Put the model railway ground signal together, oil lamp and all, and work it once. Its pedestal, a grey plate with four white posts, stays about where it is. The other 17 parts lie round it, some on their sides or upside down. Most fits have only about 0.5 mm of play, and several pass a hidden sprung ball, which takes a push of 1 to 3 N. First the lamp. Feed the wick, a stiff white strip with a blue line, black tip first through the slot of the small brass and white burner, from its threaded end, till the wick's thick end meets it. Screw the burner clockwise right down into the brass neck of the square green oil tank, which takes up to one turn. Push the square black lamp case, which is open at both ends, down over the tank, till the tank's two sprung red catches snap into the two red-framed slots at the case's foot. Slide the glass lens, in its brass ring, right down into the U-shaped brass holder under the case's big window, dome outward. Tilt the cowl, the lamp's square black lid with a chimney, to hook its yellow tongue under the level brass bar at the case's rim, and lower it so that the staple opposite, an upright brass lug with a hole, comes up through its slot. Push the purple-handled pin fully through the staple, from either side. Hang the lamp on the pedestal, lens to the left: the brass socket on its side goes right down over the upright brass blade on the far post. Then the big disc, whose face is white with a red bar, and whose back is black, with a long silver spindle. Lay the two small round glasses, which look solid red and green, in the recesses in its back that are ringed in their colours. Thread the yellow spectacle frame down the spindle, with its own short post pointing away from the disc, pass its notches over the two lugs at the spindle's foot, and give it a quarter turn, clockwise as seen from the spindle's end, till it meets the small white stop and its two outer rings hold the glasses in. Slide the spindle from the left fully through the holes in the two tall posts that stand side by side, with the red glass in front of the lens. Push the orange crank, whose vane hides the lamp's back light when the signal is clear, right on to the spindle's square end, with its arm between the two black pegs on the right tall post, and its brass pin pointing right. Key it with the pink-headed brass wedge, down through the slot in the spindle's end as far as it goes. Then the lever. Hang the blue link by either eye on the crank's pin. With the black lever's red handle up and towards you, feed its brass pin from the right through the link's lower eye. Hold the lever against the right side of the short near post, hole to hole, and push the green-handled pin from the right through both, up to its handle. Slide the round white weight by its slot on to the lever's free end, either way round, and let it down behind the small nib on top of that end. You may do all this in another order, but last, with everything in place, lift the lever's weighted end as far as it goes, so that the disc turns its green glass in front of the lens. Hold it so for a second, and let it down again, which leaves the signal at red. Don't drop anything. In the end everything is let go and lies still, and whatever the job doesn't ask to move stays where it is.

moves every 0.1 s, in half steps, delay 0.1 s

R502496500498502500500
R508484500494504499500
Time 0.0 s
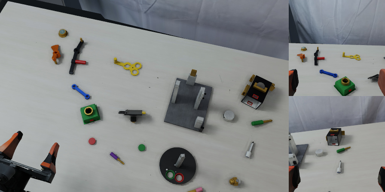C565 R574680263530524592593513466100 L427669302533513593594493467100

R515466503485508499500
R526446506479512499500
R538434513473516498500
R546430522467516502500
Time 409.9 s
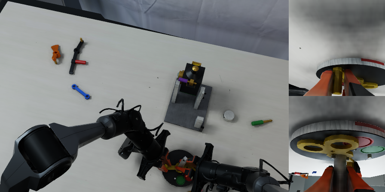C565 R525714293430565530461500408015 L513720287551577463549509587015

R456476472496484519490 L548492573518478491500
R454474470496484519490 L553492574518478489500
R500500500500500500490 L500500500500500500500
R500500500 L500500500
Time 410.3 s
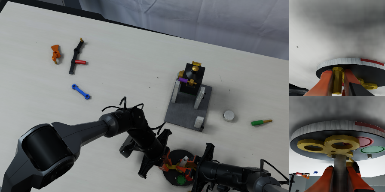C565 R526714293431565530460500408015 L513720288550577461550511586015

R495498497 L506500507
R495498497 L504500509
R478490485498492509490 L526496531507488496515
R463482474497486515490 L547494550513482493515
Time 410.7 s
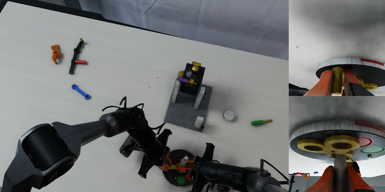C565 R525714293430565530460500408015 L514720288551577462549510587024

R453476468498482519490 L559494564516478490508
R448472465497482521490 L555492565516478490500
R453474468499484521490 L541494550513482493500
R469480481499488515490 L530492548511482493500
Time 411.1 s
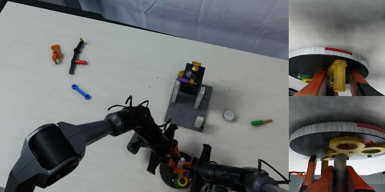C565 R523714291428564527463498407015 L521720293555577469545504589029

R481484490500492510490 L524492548511482493500
R481484490500494510490 L524492550513484493500
R486488493501494506490 L520492547513484493500
R491490496501496504490 L518492547513484493500
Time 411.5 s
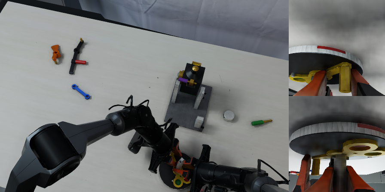C565 R523714291428564527463498407015 L521720293555577469544505590029

R494494499502498501490 L516492548513484493500
R496494501 L515492546513484493500
R500496502502498500490 L511492547513484493500
R505498505501500498490 L509492545513484493500
R508500508501502496490 L507494546513486495500
R508500508 L507494546511486495500
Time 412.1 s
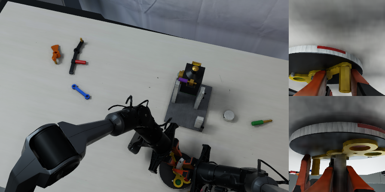C565 R523714291428564527464499407015 L521720293556577469543504590029

R508500508 L509492545511486495500
R508500508 L509492545511486495500
R508500508 L507492546511486495500
R506500507 L507492546511486495500
R503500505 L506494544511488495500
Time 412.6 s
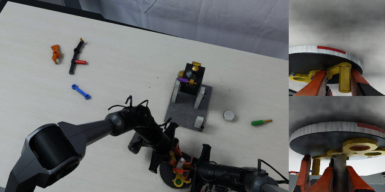C565 R524714292429565528463499407015 L521720294556577470543504590029

R503500503 L506492540511488495500
L504492534509490496500
R497498497 L503494528507492496500
R495498495 L502494524505494497500
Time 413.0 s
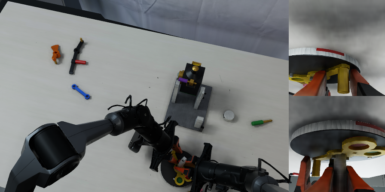C565 R524714293430566529462500407015 L521721295557577473540502592029

R495498495 L502492524505494497500
R497498497 L504492524505494497500
R497498497 L504494524505494497500
R497498497 L503492522505494497500
R497498497 L503492522505494497500
R497498497 L505494519505494497500
R497498497 L505494519505494497500
R495498497 L497488515504496499500
R495498497 L490480511502498500500
R498498499 L481468517
L474454521
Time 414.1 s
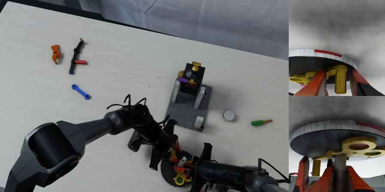C565 R524714292430565528463500407015 L520720298558578476538501593029

R498488499 L461450526507500502500
R500480500 L451450535513502503500
R502468500 L440462550522502507500
R500460502 L434474551527502510500
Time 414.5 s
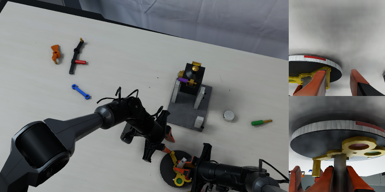C565 R524711291429565527465500406015 L512715307556581484537493593029

R501466504 L451484528521504509500
R500456510504498499490 L454488530523506511500
R500444516510496498490 L449490535528506512500
R500444518510496498490 L452490532525506510500
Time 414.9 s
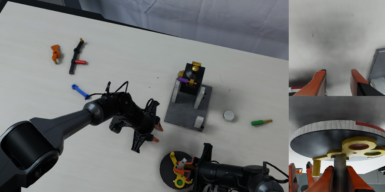C565 R523706290429565526467501406015 L504716314551586494538483591029

R497448521517492496490 L448488539530506511500
R496450526523488494490 L444488542532508515500
R498458525521490495490 L454486532528508512500
R494460528527486493490 L453484536530510511500
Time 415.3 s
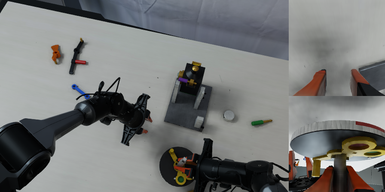C565 R522698291428564526475511404015 L495716323544589510542470586029

R491460531533482492490 L448482541532510513500
R494466528529486493490 L460482530525510510500
R493466531531484492490 L459478535530512511500
R490466533535482492490 L454474538534514514500
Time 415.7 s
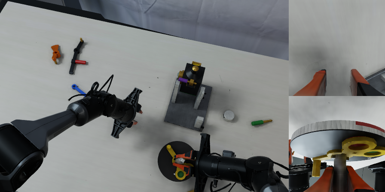C565 R521695292427563527484523404015 L488716330540589521545461580029

R486464536541478490490 L449470545541516515500
R486462536545476491490 L448466548543518516500
R484464537545476491490 L455462544543520514500
R484464535545476491490 L460458539543522514500
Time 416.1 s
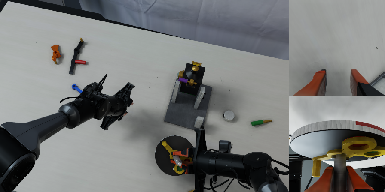C565 R518692294426561528503544410015 L478713341535584541557446563029

R482468535543476492490 L465456535543524514500
R481470533544474494490 L469454532543526514500
R479474532542474494490 L474452527542526512500
R478482530542474494490 L480452521540526513500
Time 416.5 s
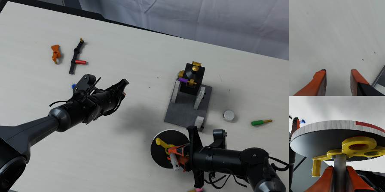C565 R515689295424559527519560422015 L473708348536577553567439543029

R476492527539474493490 L487450513540528511500
R475496525539472493490 L490448509540528513500
R475502523537472493490 L497448503540530513500
R474506521537470493490 L500450498540530511500
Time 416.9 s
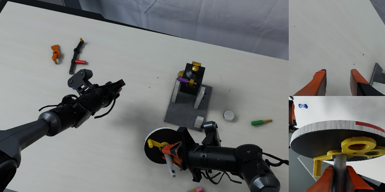C565 R510691295422558523537573443015 L471701352542565563576437515029

R473512517536470495490 L505452486535532508500
R473514517536470495490 L511452479535536508500
R473516515536470495490 L516454471532538507500
R473516515538470497490 L519454467532540507500
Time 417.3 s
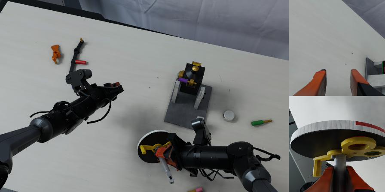C565 R507695293420557517548579462015 L472695351551556565579439491029

R480506517529482499490 L521458458530540505500
R489498521516494500490 L523462451530540505500
R495492524509502502490 L527466440528542504500
R497492523505504503490 L528468436526542504500
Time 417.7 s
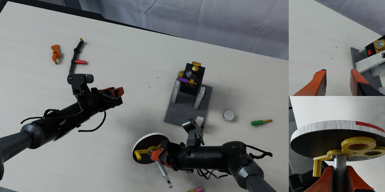C565 R505697292419556515552582475015 L477690345567546559573443462029

R497492523504504501490 L528470427525544502500
R497490523504504501490 L528474421525544502500
R498492519504504501490 L527478415523544501500
R501498512 L526480411521544501500
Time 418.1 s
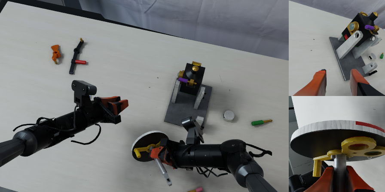C565 R504695294418555516551583476015 L483686333580540545560448439029

R502502508 L516484439515530501500
R503502505 L516486439512530499500
R503502503 L514490439512528499500
L513490435512528499500
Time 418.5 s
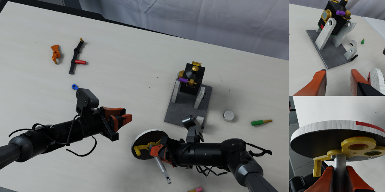C565 R504696295418555517551583476015 L486685325587536534548450428029

L508492457511518502500
L512494464509516502500
L515496470506514501500
L517498467506514501500
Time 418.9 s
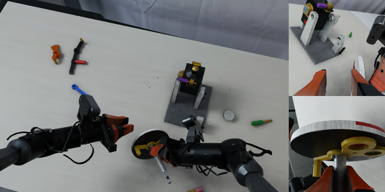C565 R505696295418555517551583476015 L489684319590534526541452422029

L515500470506512501500
L514504472505510503500
L513506476503510503500
L511506479503508503500
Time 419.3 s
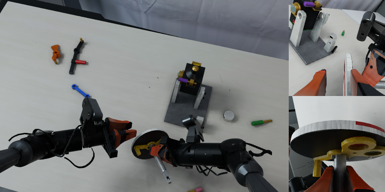C565 R505696295418555517551583476015 L491683316592532521535453419029

L511506479502508501500
L511508479503508503500
L506508484503506503500
L504506491
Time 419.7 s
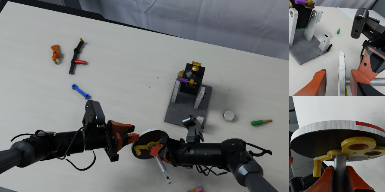C565 R505696295418555517551583476015 L493683314593532519532454417029

L502506493
L501506494
L501506494
L501506494
L501506494
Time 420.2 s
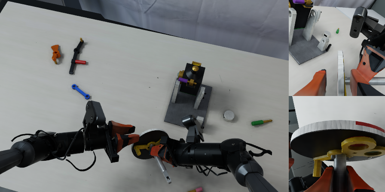C565 R505696295418555517551583476015 L493684313593532518532454417029

L500504498
hold
hold
hold
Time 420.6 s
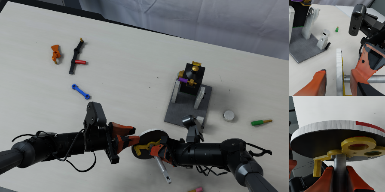C565 R505696295418555517551583476015 L493684313593533518532455417029

hold
hold
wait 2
L519502504500498498492
L532504507500498498492
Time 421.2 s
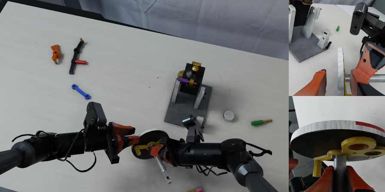C565 R505696295418555517551583476015 L495685312593533517531455416024

L531504511
L529506518
L527508516
L525508517
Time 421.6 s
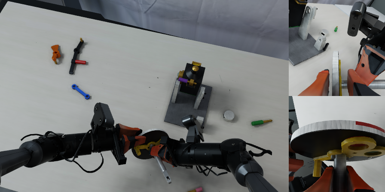C565 R505696295418555517551583476015 L499686312593533517531455416022

L522506515
L513504513
L513504513
L515506513
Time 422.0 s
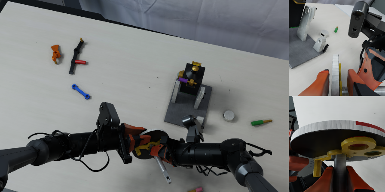C565 R505696295418555517551583476015 L502686313593533517532455417022

L515506513
L513506513
L512504514
L509504512
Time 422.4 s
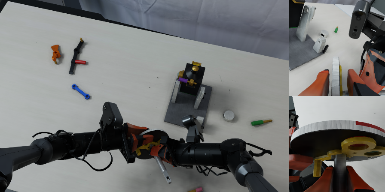C565 R505696295418555517551583476015 L503687314593533517532455417022

L507502511
L502502510
L502502510
L502502510
L502502510
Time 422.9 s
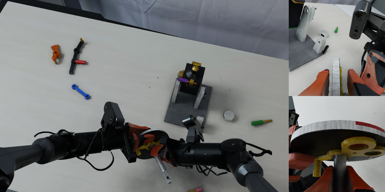C565 R505696295418555517551583476015 L504687314593533517532455417022

L502502508
L501500504
hold
hold
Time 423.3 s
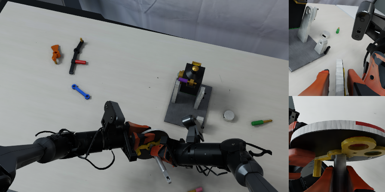C565 R505696295418555517551583476015 L504687315593533518533455417022

L500500500502500500478
L500500500502500500478
L500500500500500500492
L500500500500500500492
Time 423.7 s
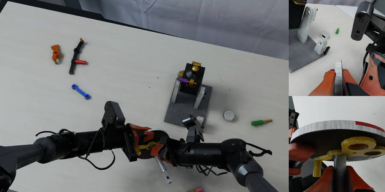C565 R505696295419555517551583476015 L504687315593533518532455417008

L498500500500500500492
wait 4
R498498499500500500514 L500500502500498500492
R495498497500498500512 L501500504
R498498499500500500509
L500494502
R508494498 L502492501
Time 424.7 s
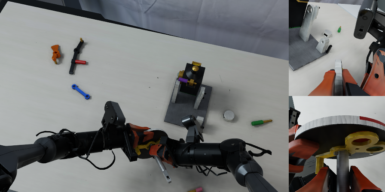C565 R504696295418555517551583477025 L504689315592534519534456417008

R516488496 L502490501
R523482492 L502490501
R531482492 L502492500
R535478493 L502492500
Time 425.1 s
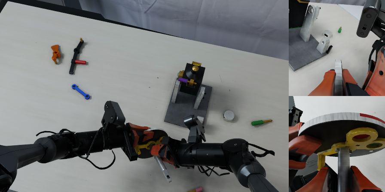C565 R507693294418555517551583477025 L504688315592534519534455417008

R537478493 L502494500
R542476494 L496466501508498492492
R545474499502502500500 L491438504516496488492
R547474505506506499500 L489420521520490483492
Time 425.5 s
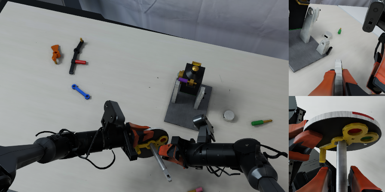C565 R513689293418554518550583476025 L503683316593530522533458416008

R548472513507508496500 L492418537524484482492
R540478513507508496500 L493436539521484485492
R548478519511510495500 L494442553523478484492
R556474526515514494500 L496440567525474484492
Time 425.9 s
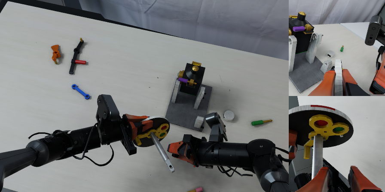C565 R520686296419554524549584477025 L502673323592520534539464415008

R544480522513512495500 L498454552520480489492
R548478528515516494500 L493458557520478489492
R556478536519520493500 L493464563520474491492
R547482532517516494500 L495474548517480494492
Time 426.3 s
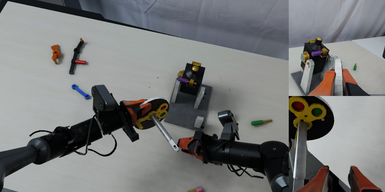C565 R526683299422553532549585479025 L500667331588511547548470417008

R557480540518522491500 L490476552515476494492
R567478546520528491500 L485478557516472496492
R562480543520526491500 L488480550516476496492
R568478543520528489500 L484482553516474498492
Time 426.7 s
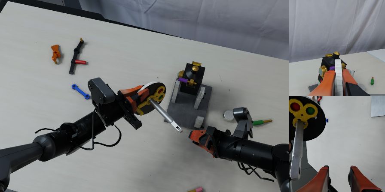C565 R535680305429552547549585481025 L497664340579505561561476424008

R576476541522530489500 L481484556514470499492
R568480535518528489500 L483486547513476501492
R574478534518530489500 L479490550513472501492
R581478530518532488500 L476492553513470503492
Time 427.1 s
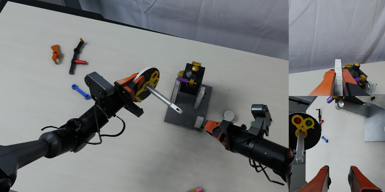C565 R545677311438549561550585483025 L493662347568502573572481433008

R574480525516528488500 L478494546511474503492
R551488516510520491500 L471498548510470506492
R529496509505510495500 L466504554510464508492
R517500504503506495500 L458512557507460513492
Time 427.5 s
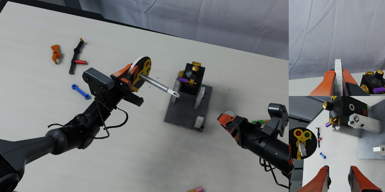C565 R551675313445548569552584483025 L488663354556501583582485444008

R513500503501506496500 L454520558505458513492
R513500503501506498500 L459538553500462516492
R513500503501506498500 L468548545498468517492
R511500502 L477544532497476515492
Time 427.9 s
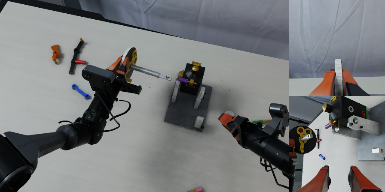C565 R552675314447548570552584482025 L480670362534507594594494466008

R507500502 L498538519498488511492
L514528509501496506492
L523522503
L522518499503500503492
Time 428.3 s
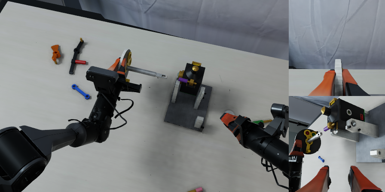C565 R552675314448548570552583482025 L481676363531510595595496469008

L518514500
L515510501
L513508501
L513508501502502501492
